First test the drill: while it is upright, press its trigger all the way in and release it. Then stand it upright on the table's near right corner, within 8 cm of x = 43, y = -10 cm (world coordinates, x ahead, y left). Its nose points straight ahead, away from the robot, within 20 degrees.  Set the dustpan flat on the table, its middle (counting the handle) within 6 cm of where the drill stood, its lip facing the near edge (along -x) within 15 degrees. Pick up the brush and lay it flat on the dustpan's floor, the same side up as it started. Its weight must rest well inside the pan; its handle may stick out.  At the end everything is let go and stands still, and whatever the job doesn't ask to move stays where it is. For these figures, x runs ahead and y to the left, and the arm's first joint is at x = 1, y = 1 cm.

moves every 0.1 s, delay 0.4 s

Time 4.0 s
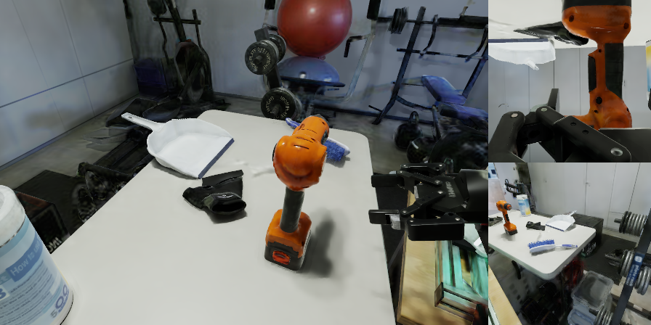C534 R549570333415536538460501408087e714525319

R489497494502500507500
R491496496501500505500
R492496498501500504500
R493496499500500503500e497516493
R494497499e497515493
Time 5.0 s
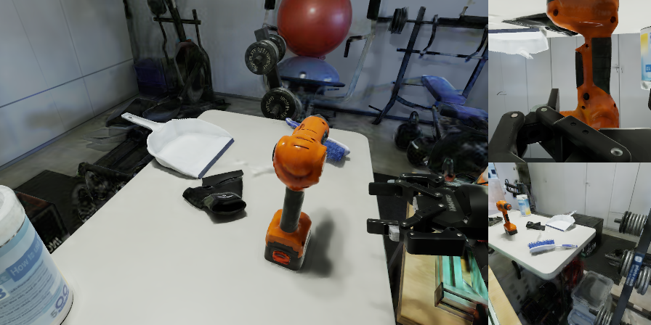C534 R547571329412528538460499408087e714535316

hold
R502501499
R502501500
R502501500
R502501500
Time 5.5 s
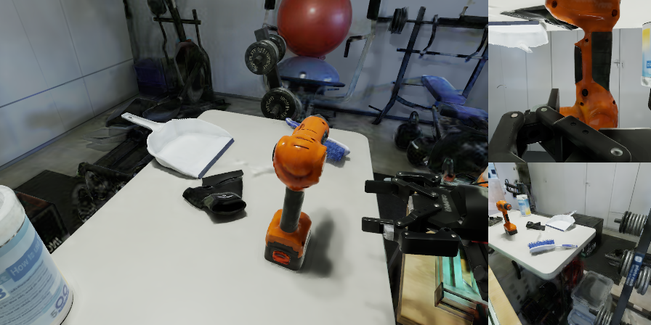C534 R545570329411525539460501408087e713539314

R502501500
R502501500
R502501500
R502501500
R488506503
R474511507
R468514510
R458517514
R455517513
R457517511
R462515508
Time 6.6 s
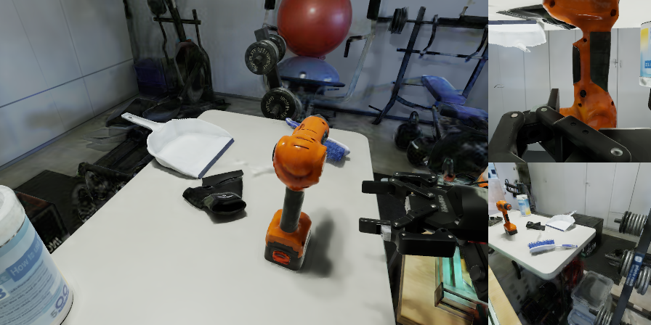C534 R543570330411525538461501408087e710539312

R472513504
R478511502
R482510501
R484510501
R485509502
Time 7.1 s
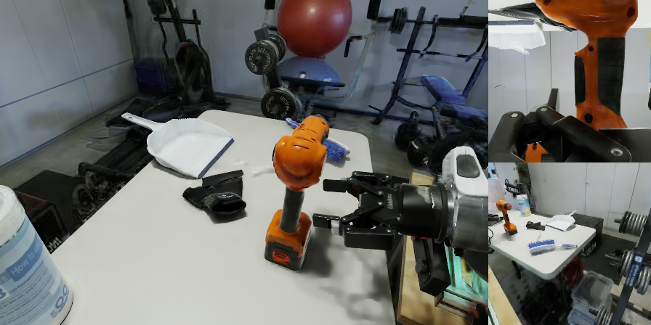C534 R529574336411524539460501408087e693538301

R485508503
R486508503
R486508502
R486508502
R489508501
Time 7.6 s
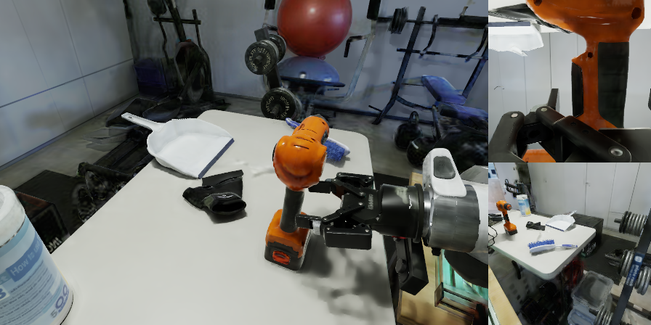C534 R524576337411524539460500408087e686538298

R491507500
R494507499
R495506498
R496506498
R496506499
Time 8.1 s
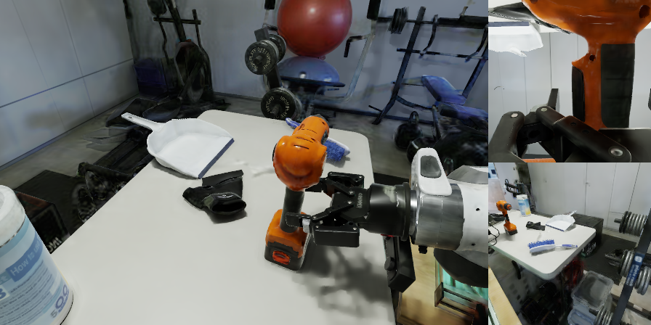C534 R521577339411524539460500408087e682538297

R496505499
R496504500
R498502500
hold
hold
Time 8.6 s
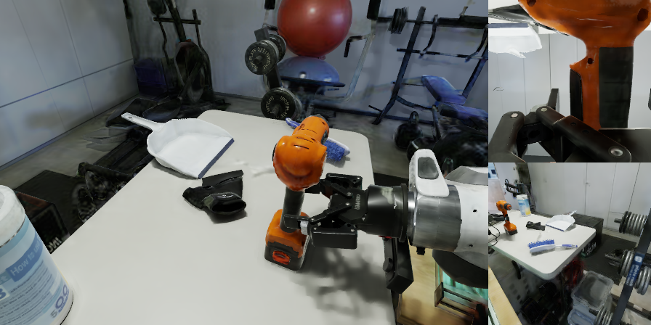C534 R520578338411525539460500408087e680537297

hold
hold
hold
R501499500500500501460
R501499500500500501460
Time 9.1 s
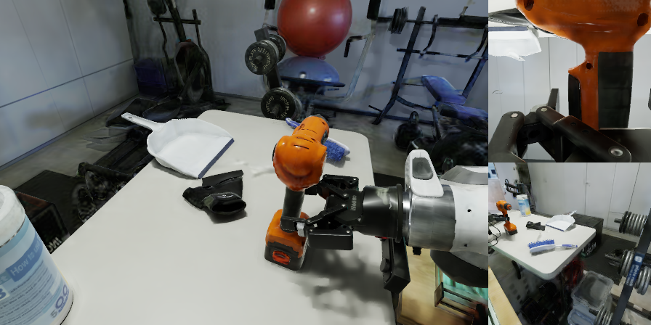C534 R520579338411526538460501408087e679536297

R501499500500500501460
R501499500500500501460
R501499500500500501460
R500499499500500501460
R501499501500500501460
R501499501500500501460
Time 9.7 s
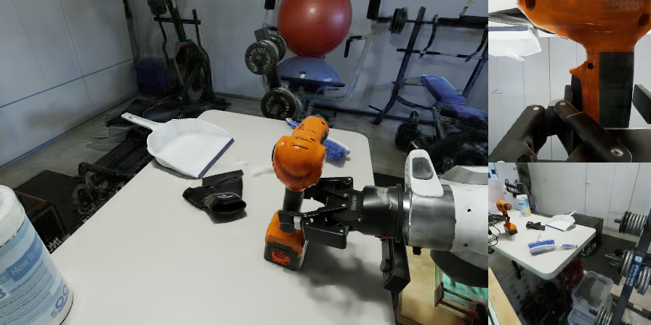C534 R520579338411526538460501408057e679536297

R501499501500500501460
hold
hold
hold
R501499501500500501540
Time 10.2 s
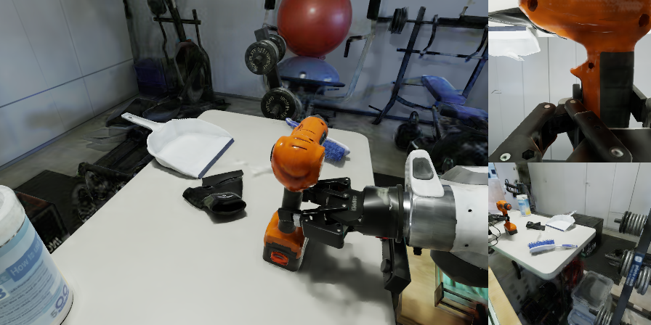C534 R520579338411526538461500408048e679536297

R501499501500500500540
R501499501500500500540
R500499499500500500531
R500499498500500500521
R500499499500500500511
R513496495
R526492490
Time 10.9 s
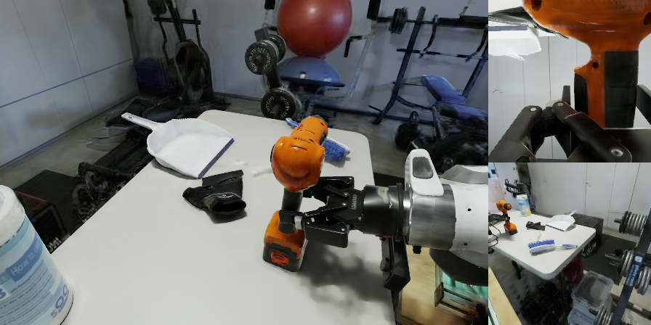C534 R520578339411526538461500408071e679536297

R533490488
R540484489498504499500
R543479491495507498500
R544476492493509497500
R540473496488513494500
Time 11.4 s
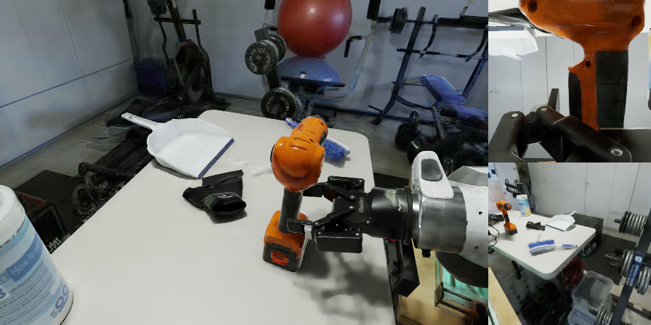C534 R523578336410526536462500407087e684536298

R535472500484517492500
R529472504482519491500
R524474504480520489500
R521477502479520488500
R520479500478520487500
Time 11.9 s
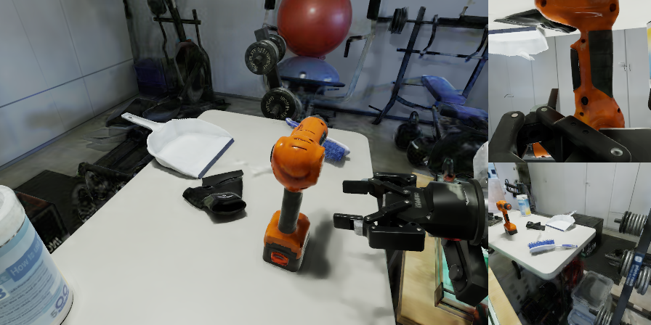C534 R538569331414530542454494411087e703534308

R519481498478519487500
R518482497477519487500
R515484497477519486500
R512484497477519486500
R506485499477519486500
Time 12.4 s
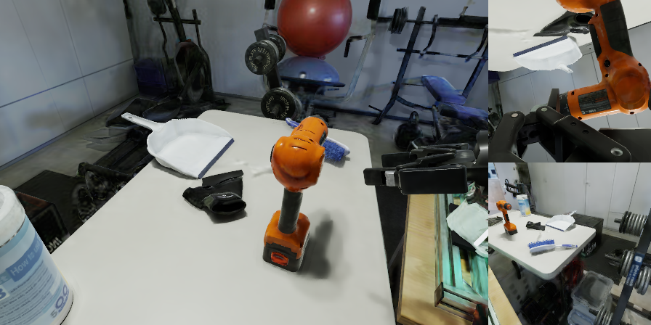C534 R547555333429546553433479429087e711528315

R500485501477519486500
R495487502476519486500
R491488503476519486500
R486490503475519486500
R483491503475519486500
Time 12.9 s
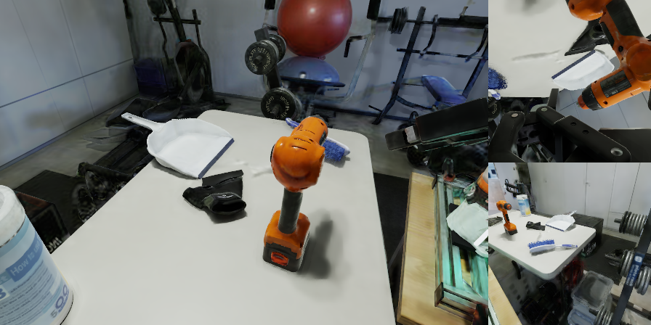C534 R554546333446566553417470453087e707520316

R477492503475519486500
R473493504474519487500
R467495506474519487500
R464496507473518487500
R460497507473518487500
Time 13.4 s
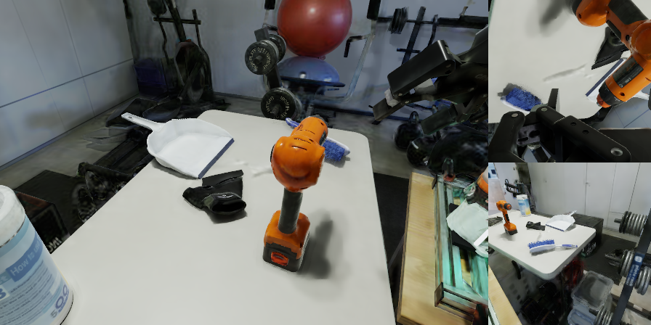C534 R553541337466582546406471483087e693508314

R460498506474517488500
R468497502479512490500
R472496500481510491500
R477495497482509492500
R480495496484508493500
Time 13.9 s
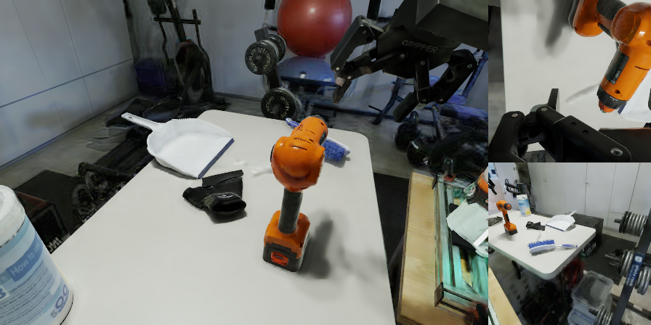C534 R542540342484594529403479513087e673495316

R482494498485507494500
R485494499487506494500
R487494499488505495500
R488493499488504495500
R488493499488504495500
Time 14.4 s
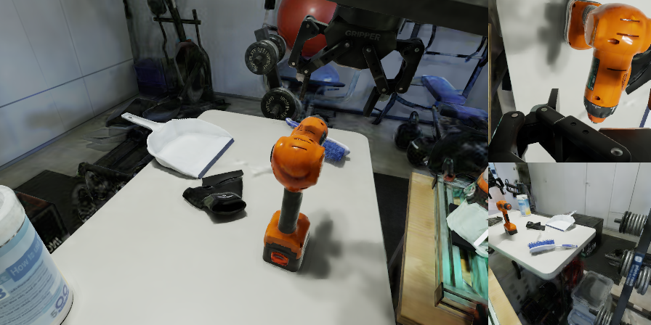C534 R533540344493599516405489530087e657487322

R488493500488504496500
R489492500489503496500
R492492499491502497500
R495492498492501497500
R497492497493500497500
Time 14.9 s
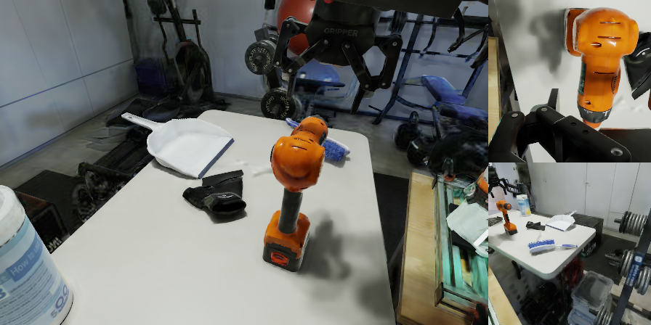C534 R529540345497600509407494537087e650484326

R498492497493500498500
R498492498493500498500
R498493500494500498500
R498495500496499499500
R499498500497499499500
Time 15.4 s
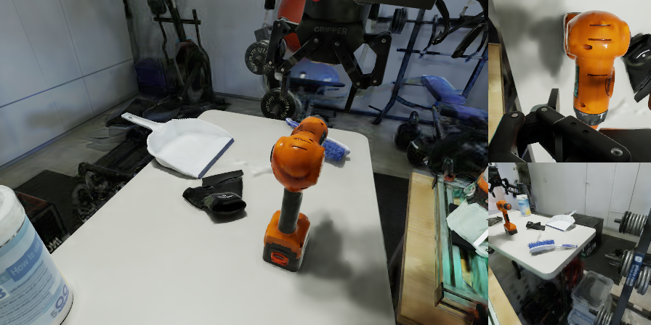C534 R527540345499600505408497539087e647483329

hold
hold
hold
hold
hold
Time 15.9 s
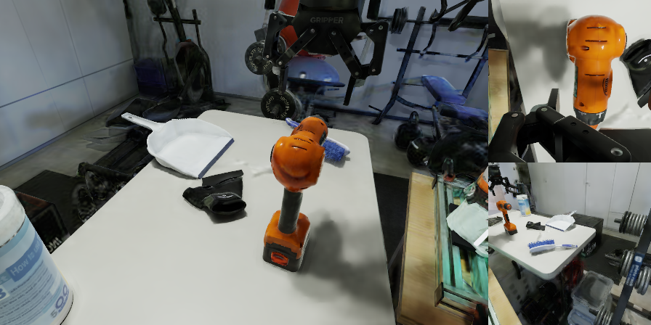C534 R527538345500600499408501540087e645482332

hold
R500500502
R500500502
R500500502
R500513502
R499525502502502501500
R499534502
R498538502
R497535502
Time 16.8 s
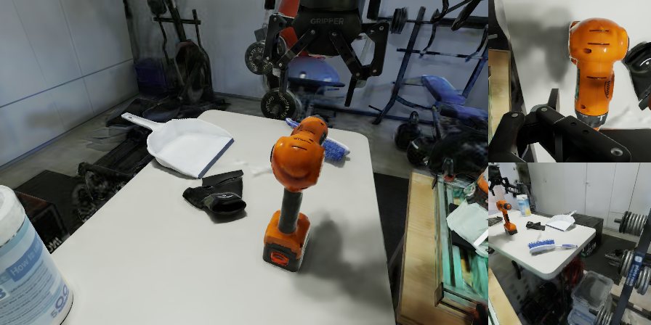C534 R527538345501600499408501539087e645482332

R497529502
R497523501
R497519501
R497516501
R497515500
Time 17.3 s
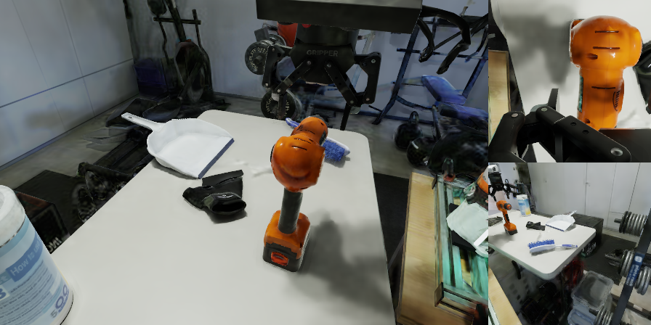C534 R527548345502600500409502540087e645483329

R497515500
R497515499
R497514499
R497511499
R497508499
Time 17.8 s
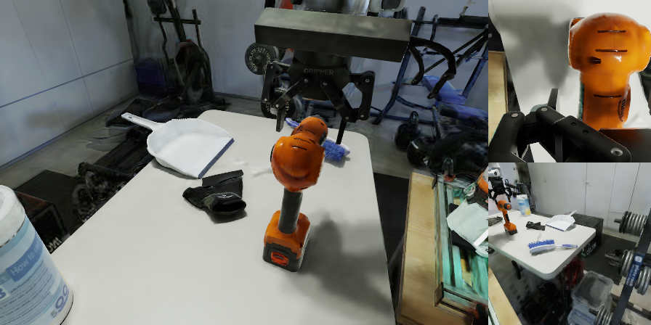C534 R528553345502600500409502541087e645484328

R496506499
R496505499
R498504499
R499503500
hold
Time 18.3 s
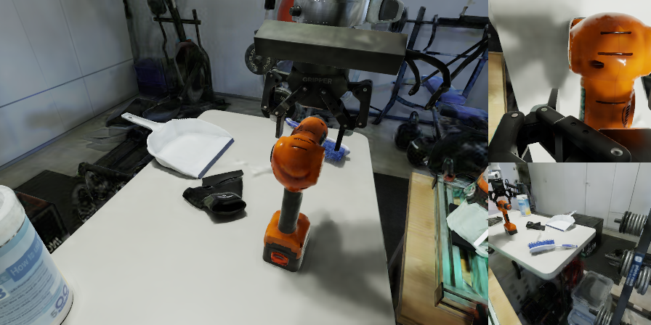C534 R527556345502600500409501541087e645485327

hold
R501500498
R501499498
hold
hold
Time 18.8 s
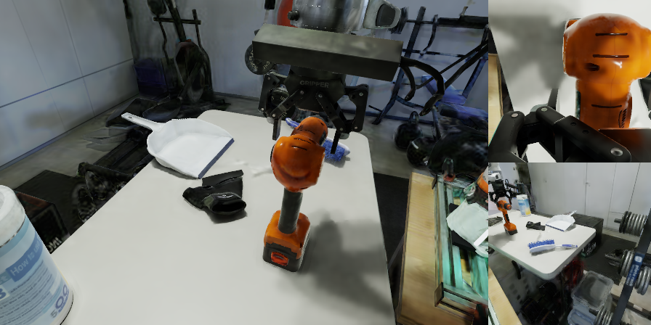C534 R526557345500600501409500541087e645485327

hold
hold
R500499501499501500460
R500499501499501500460
R501499501499501500460
R501499500499501499460
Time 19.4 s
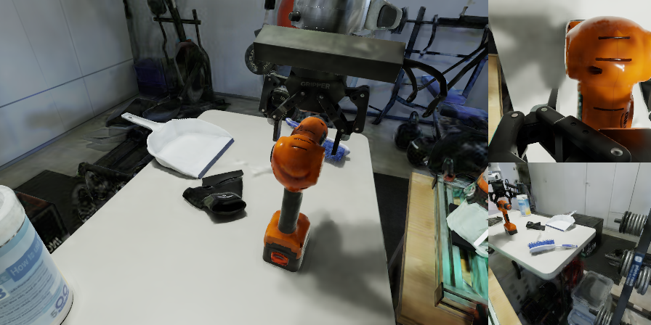C534 R527557345500600501408500540087e645485327

R501500499500500499460
R500500499500500499460
R501500499500500499460
R501500499500500499460
R501483499
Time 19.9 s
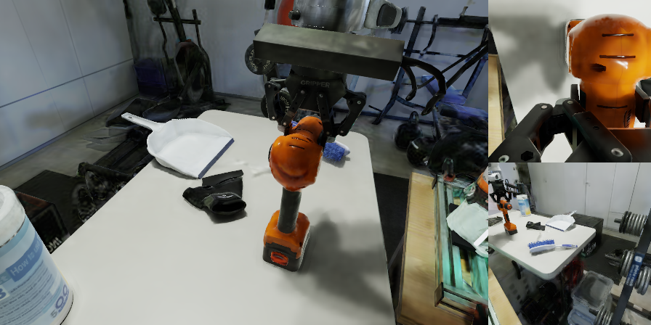C534 R527557345500600500409500541052e646485327

R500465499
R500453499
R499441499
R495445501
R494454503
R495466503
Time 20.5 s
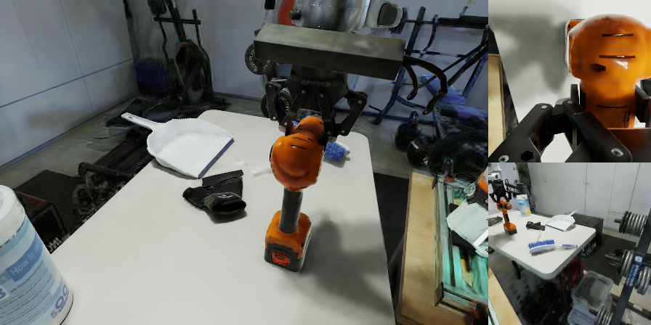C534 R527557345501600500409501541052e646485327

R496473504
R497475504
R496475504
R496477503
R496482501
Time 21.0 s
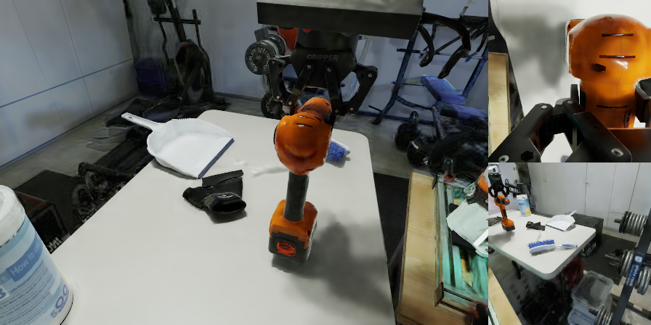C534 R528548344501600499409502540052e645484329

R497489500
R498497499
hold
R500504500
R500504500
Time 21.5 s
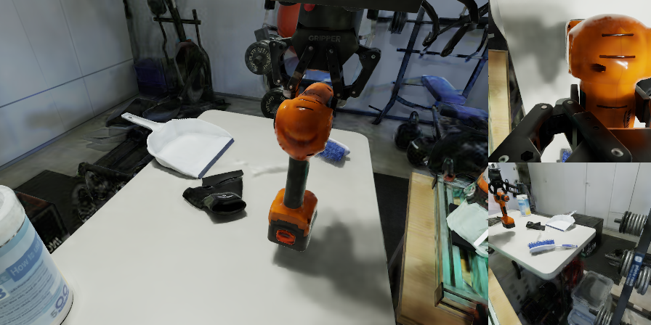C534 R527542345501600500409501541052e645482330

R499504500
R499503500
R499503501
hold
hold
hold
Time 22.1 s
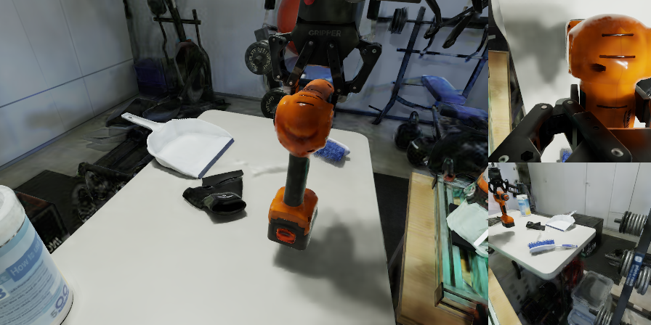C534 R527542345501600499409501541052e645482331

R507498514500494501490
R514497526500489501490
R516496528500488501490
R521496534500485501490
R524497535499482501490
R526497536499480501490
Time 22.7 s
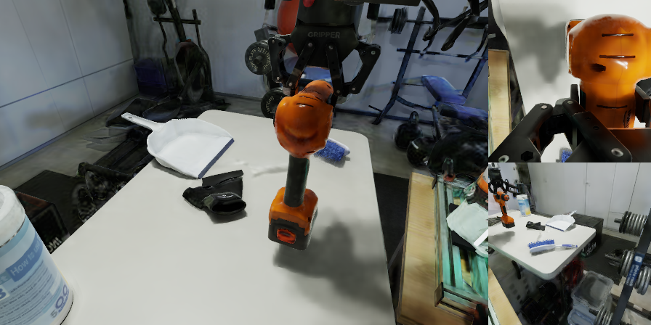C534 R527542346501600500408501539052e645482331

R527498538499479501490
R527499539498478501490
R526500539498478501490
R526500539498478501490
R525501539499477501490
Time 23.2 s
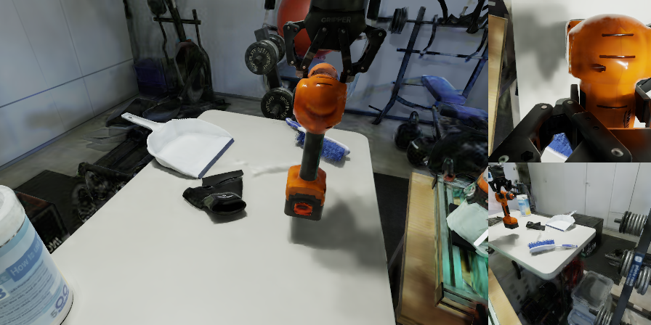C534 R534539360501600501403501523052e650480333

R525501538499477501490
R517503525499483502490
R518503525499483502490
R519503527500482502490
R523502534500480501490
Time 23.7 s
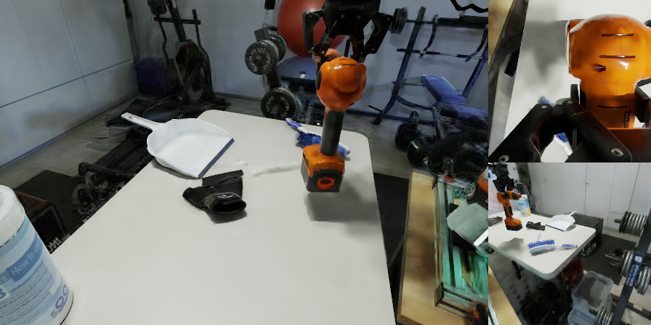C534 R544536376502600500400502499052e655478336

R518503527500484501490
R519503529500483501490
R520504530500482501490
R522503534500480501490
R518504527500483501490
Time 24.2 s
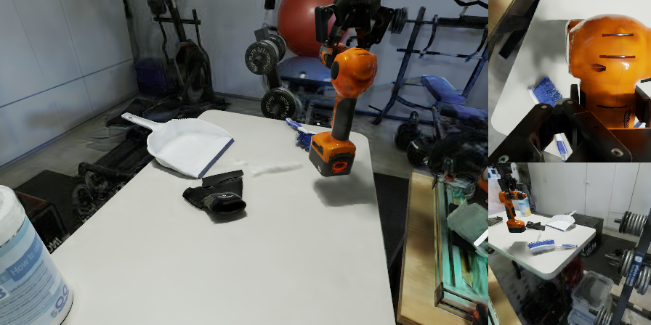C534 R551535388501600500402501480052e659476338

R519505529500483501490
R519505530500482501490
R521505534500480501490
R518506528500483501490
R518506529500483501490
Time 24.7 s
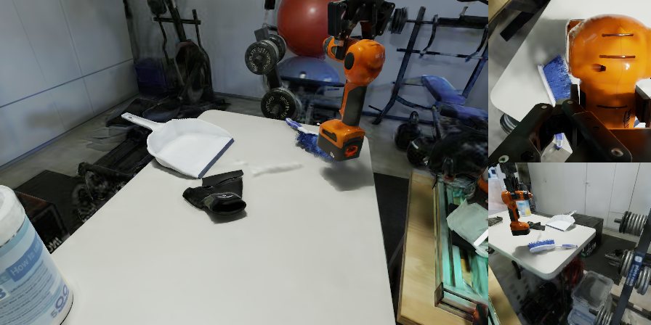C534 R559534401501600500407501464052e661475340

R518507530500482501490
R520507534501480501490
R516507528501483501490
R516507529500483501490
R516507530500482501490
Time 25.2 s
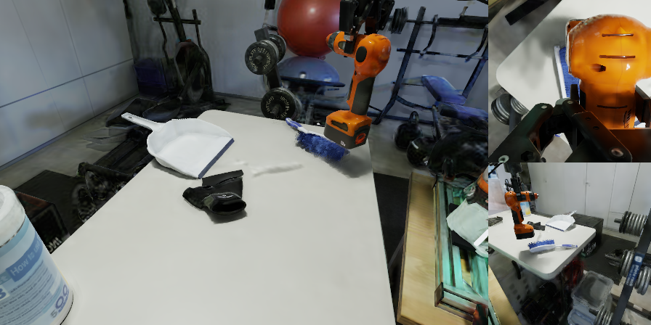C534 R567533414501600499415501448052e662474343

R518507533500480501490
R515507528501483501490
R515509529501483501490
R515511530501482500490
R517512533501480500490e506495518
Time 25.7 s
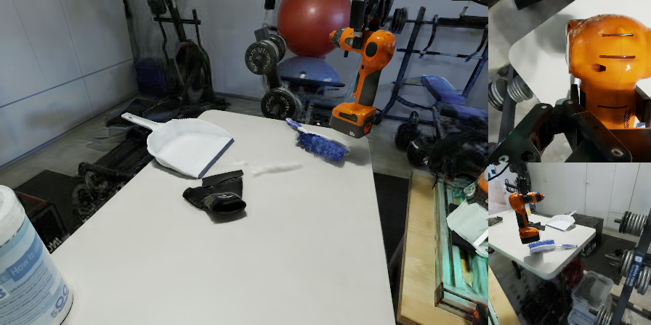C534 R575533428501600499425500434052e663473347

R513511527501483500490e506495516
R509523521500485501490
R504532514500487501490
R501537509500488500490
R501537505501489500490
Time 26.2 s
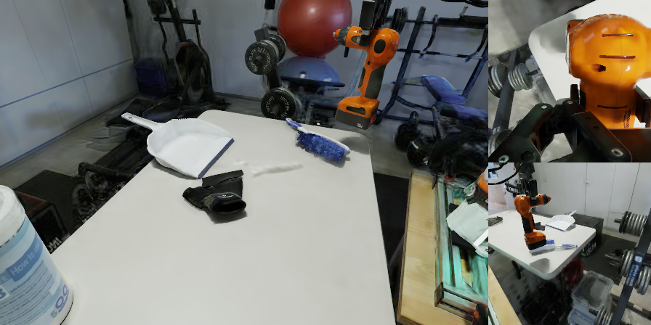C534 R584534442501600500437500422052e663471352

R499528501501490500490
R497524497501492500490
R496520494502493501490
R495519493502494501490
R496519492502494501490
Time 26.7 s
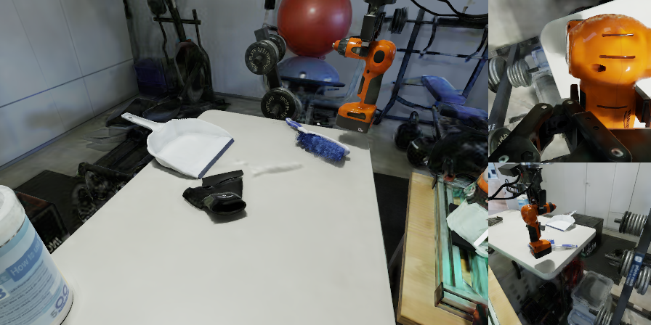C534 R588542449501600499444499417052e663470356

R496518492501495500490
R496517492501495500490
R496516492501495500490
R495517493501495501490
R495514492502495501490
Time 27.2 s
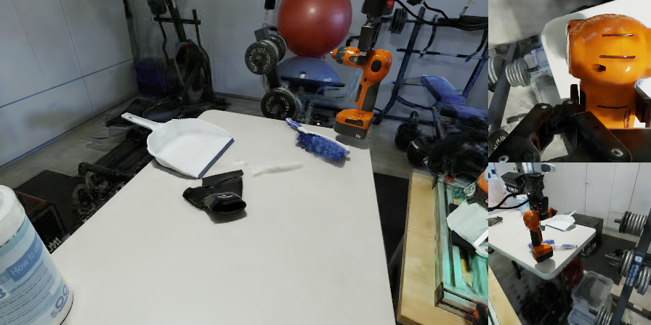C534 R588548450501600499446499416052e662469357

R495511492501495501490
R495508491501495501490
R495507491501495500490
R495506492501495501490
R495506492501495501490
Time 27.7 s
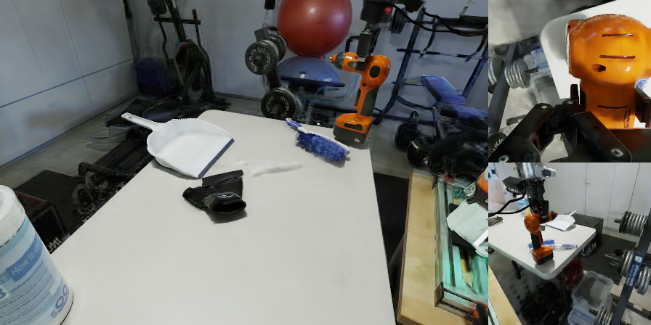C534 R588551451501600499446499416052e662469358

R497506493501495500490
R499504494501497500490
R501501497
R503499499
R503497500
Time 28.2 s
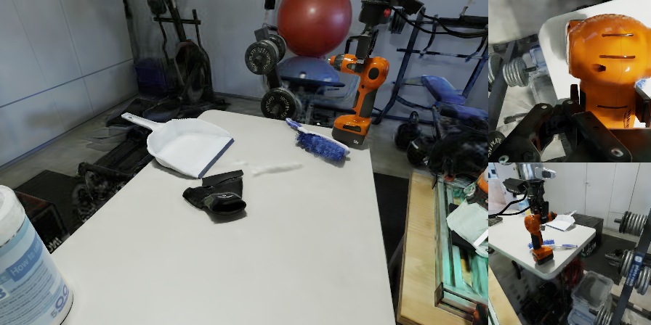C534 R587553449500600499448500415052e662469358

R503497500
R502498500
hold
hold
hold
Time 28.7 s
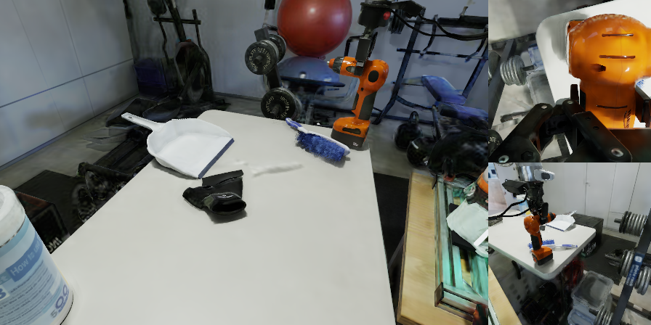C534 R586553448500600500450500414052e663470357

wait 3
R499504500
R499508500
R499512501
R498515501
R498512501
R497508501
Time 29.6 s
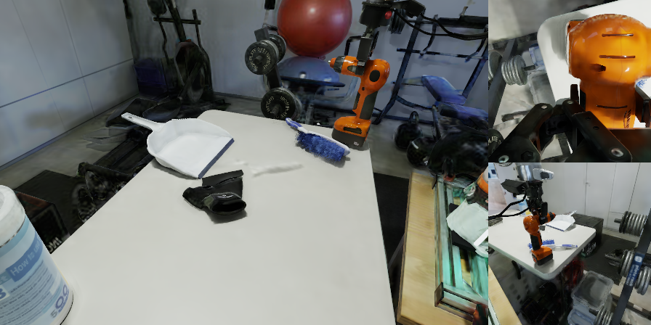C534 R587553448500600500450500414052e664470357

R496505501
R495503501
R495502501500500500536
R495502501500500500536
R496502501500500500536
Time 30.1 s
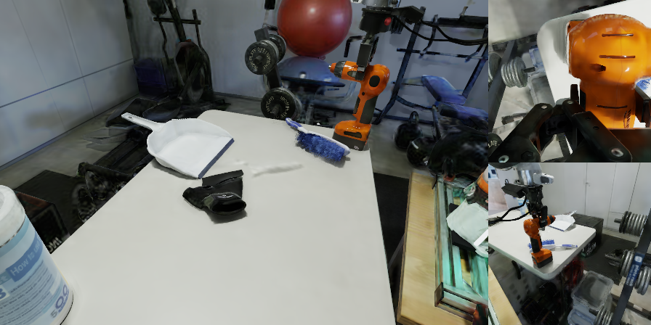C534 R588557448501600500449500414052e664470357

R499506498498500499527
R502493496497500499517
R503476495497500498508
R493460497497500499500
R483449499497500500500
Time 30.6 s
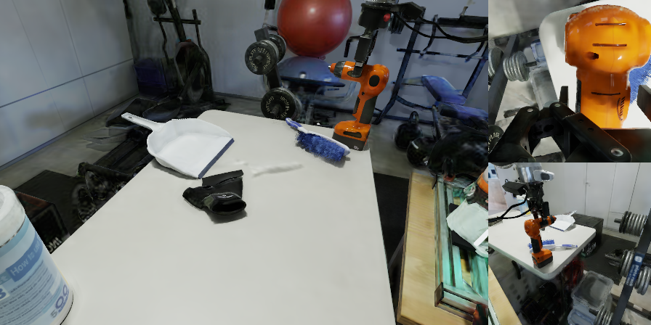C534 R586554450499600502450501414075e664470357

R472467501496500500500
R462488502495500500500
R454509503493500500500
R463517502492501499500
R460519504492501500500
